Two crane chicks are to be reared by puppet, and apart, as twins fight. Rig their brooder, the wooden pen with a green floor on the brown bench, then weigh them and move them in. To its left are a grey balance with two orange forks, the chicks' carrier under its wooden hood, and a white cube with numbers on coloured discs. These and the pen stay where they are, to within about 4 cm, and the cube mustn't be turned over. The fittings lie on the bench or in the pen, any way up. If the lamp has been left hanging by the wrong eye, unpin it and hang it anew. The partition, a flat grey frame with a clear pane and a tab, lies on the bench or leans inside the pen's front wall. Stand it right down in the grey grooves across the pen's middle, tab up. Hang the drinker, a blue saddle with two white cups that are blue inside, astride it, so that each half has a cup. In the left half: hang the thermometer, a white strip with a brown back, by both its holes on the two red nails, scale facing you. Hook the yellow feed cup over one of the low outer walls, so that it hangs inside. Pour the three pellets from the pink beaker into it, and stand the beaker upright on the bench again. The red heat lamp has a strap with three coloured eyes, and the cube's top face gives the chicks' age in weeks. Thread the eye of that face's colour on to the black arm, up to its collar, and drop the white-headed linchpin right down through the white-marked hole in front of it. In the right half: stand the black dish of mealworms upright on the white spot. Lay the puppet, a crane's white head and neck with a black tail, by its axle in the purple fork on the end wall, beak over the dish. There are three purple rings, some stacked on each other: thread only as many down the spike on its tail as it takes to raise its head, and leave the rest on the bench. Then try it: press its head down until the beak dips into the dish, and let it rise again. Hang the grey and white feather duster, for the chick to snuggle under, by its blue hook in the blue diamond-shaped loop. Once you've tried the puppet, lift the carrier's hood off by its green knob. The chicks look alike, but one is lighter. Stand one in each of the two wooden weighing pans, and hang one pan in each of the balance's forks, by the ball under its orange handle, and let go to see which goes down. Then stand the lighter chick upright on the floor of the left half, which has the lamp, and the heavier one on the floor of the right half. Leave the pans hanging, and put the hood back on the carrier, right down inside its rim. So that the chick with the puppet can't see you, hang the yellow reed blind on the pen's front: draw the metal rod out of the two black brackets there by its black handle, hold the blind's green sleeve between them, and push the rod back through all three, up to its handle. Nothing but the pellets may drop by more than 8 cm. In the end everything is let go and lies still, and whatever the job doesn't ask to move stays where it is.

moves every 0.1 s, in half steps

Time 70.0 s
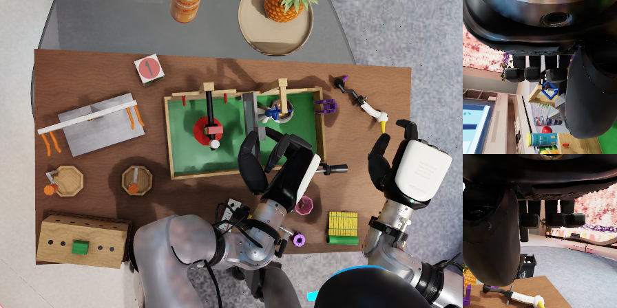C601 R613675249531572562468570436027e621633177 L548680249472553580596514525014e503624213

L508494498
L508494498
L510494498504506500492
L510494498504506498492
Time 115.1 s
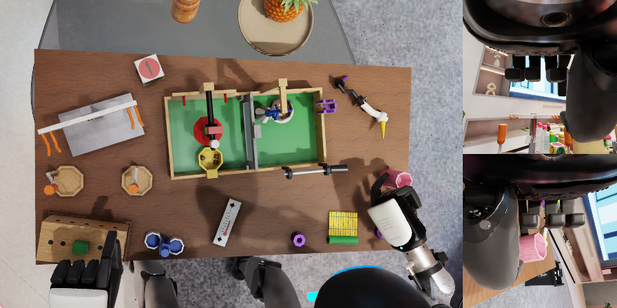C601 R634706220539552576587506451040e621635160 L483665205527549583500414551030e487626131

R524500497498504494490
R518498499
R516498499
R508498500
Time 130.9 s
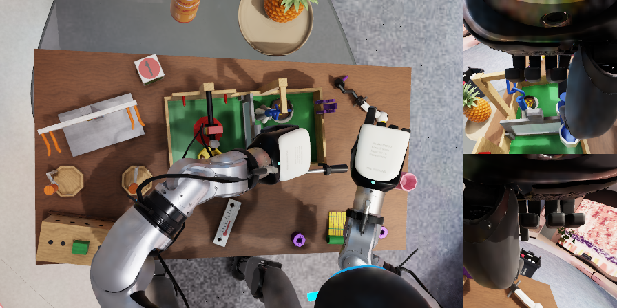C601 R603680254546567558506563423034e611649170 L550684235501600499600499508015e489627206

L496526502
L498522502
L498520502
L498522500
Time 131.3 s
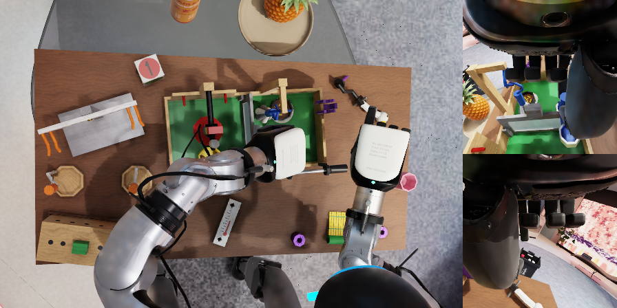C601 R603680254546567558506563423034e611649170 L549688236501600500600499508015e490628205

L498520500
L500518500
L500516502
L498516500
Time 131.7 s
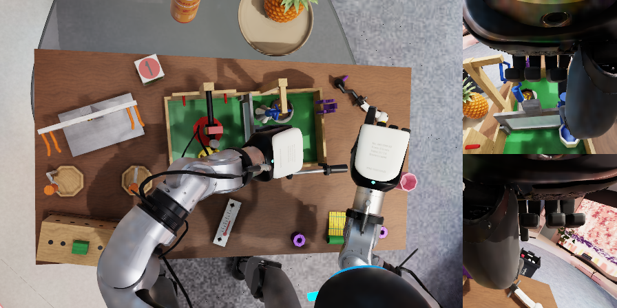C601 R603680254546567558506563423034e611649170 L549691236501600500600499509015e491629205

L498512500
L500506500
hold
hold
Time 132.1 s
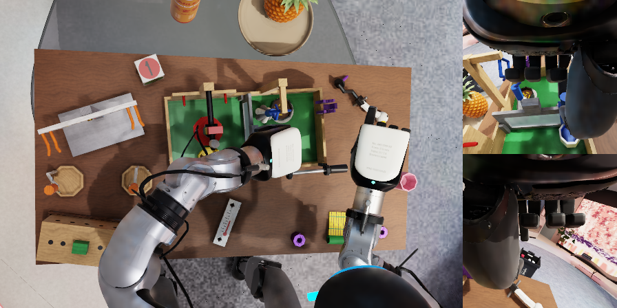C601 R603680254546567558506563423034e611649170 L549692236501600499600499509015e491630205

hold
L500500498500500500526
L500500498500500500526
L502500498500500500513
L500500500500500500505
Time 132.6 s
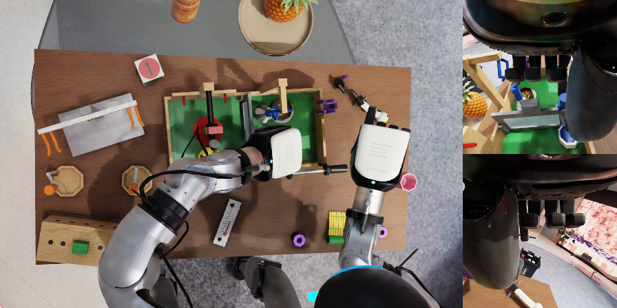C601 R603680254546567558506563423034e611649170 L549692236501600499600499508027e491630205

hold
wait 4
R480480507490494499500 L499490488
R459460514480486497500 L501480476
R449454515478480495500 L507474474
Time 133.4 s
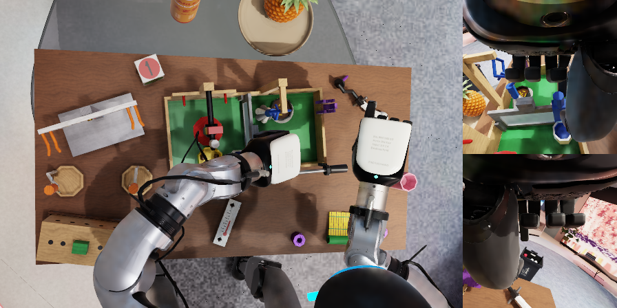C601 R600675257544570556510558419034e613646174 L549691233499600499600501508028e489630204

R442460507474476495500 L511466473
R440460505470474494500 L508464470
R454474500476480497500 L507472476
R458478496476480497500 L496454494502494496500
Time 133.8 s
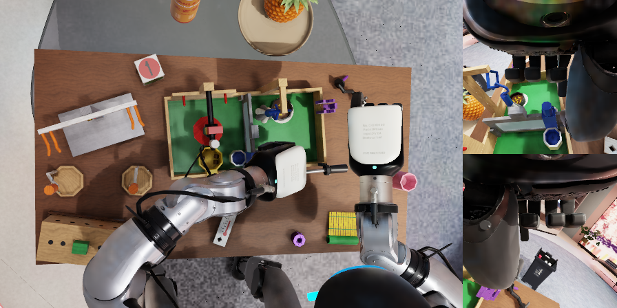C601 R591668259539576552523546414034e616640181 L549686228500600500600500508028e485629201

R458476494476476497500 L481436511502490494500
R462472498480478497500 L483440513502492494500
R464482492480478497500 L485438511502492492500
R464480492480478497500 L477432511502490492500
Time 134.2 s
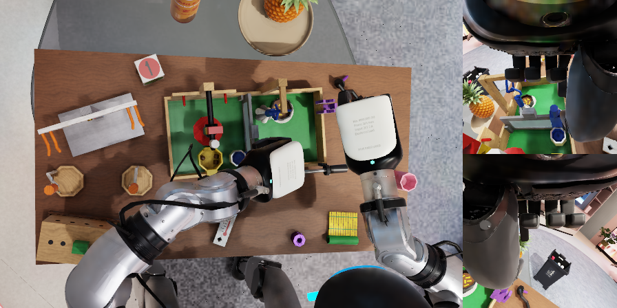C601 R583664258534581548537536414034e617635186 L545677230502600501599498514028e481625200

R466478492480478497500 L471426515502488492500
R465482488480478497500 L467428514500488492500
R467484486480478497500 L461430512500488492500
R471486487480478497500 L456428510500490492500
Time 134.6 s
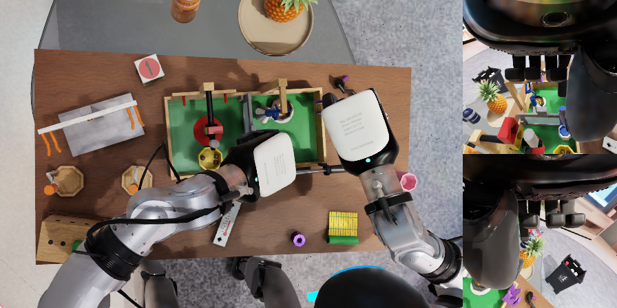C601 R576659257528585544550526418034e616631190 L537665233504600502598495521028e475617197

R484490491486486499500 L472446505500494492500
R484492491486486499500 L462458504498494492500
R479488489486482499500 L444466503496490492500
R473484487484478499500 L428460506498490492500
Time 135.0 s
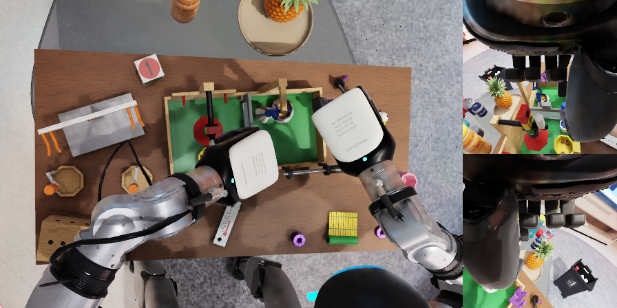C601 R572657255525588541560519422034e616628193 L528659233506600500597494525028e471611193

R479492489486484501500 L454466506500492492500
R477492487486484501500 L454480506502494492516
R473492485486482501500 L442496505502494492516
R467488484484476499500 L420502506502492494509
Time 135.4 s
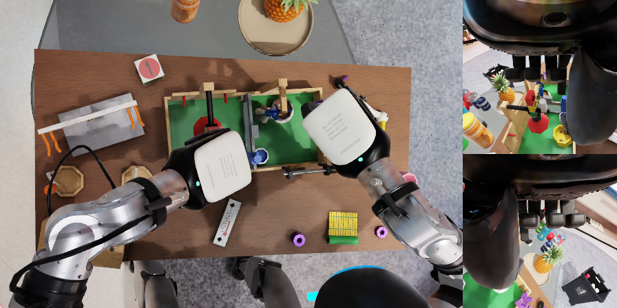C601 R567655253522590538569513429034e614627196 L518658232510600498595491528040e468606188

R477496485486482501500 L440498509504494496505
R477498483486482501500 L441500513508494496507
R473496481486480501500 L433506517512490495507
R465492480484476501500 L415512518512488495505
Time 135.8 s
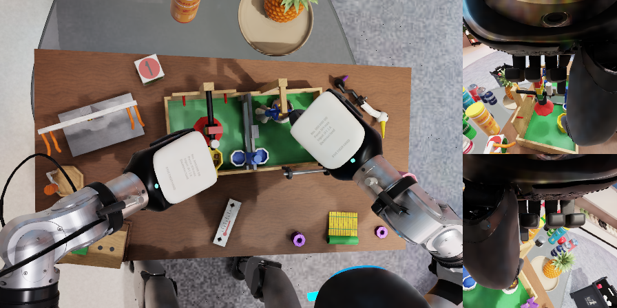C601 R563654251519592535578508438034e612625199 L507660232513599501594487532043e467606185

R475496483486482501500 L437504519512490497500e496522490
R473498481486482501507 L437496527516488495500e498528492
R467496478486478501507 L429494532520486491500
R459492476484472501500 L416494534522482491500
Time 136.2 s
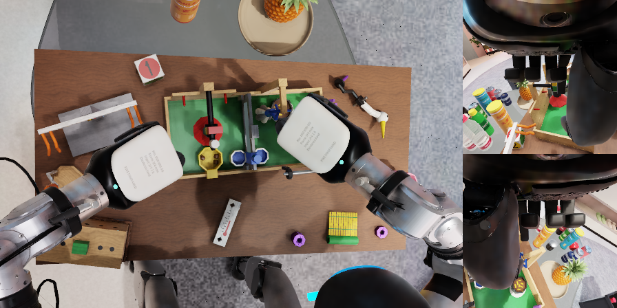C601 R558654248516593532585503448034e609624202 L497661237518598512591479537044e467610183

R457494472484470501500 L416490536524478491500
R452498470482466501500 L420480542526478491500
R459498474484472501500 L436480537522480491500e498484498
R451498474484468503500 L459490520512488495500e498482498
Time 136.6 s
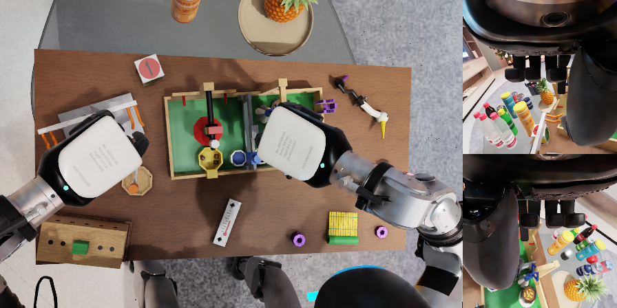C601 R550654245513595528593498464034e603623207 L486658244522594527584468543044e467611183

R438498469484462503500 L478496507504494500500
R424500472486458503500 L490498501
R419502474488458503500 L490498501
R441500483490472504500 L492496502
